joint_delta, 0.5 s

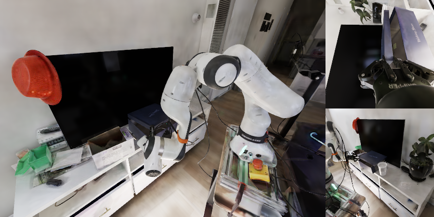R joints 38 53 5 -110 -85 89 73, 533 136 168, 57 -81 -10, -7 7 -100, 30. Camera 147 682 742, 42 -74 -53, -86 -51 3

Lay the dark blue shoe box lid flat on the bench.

R524486491494506446505470
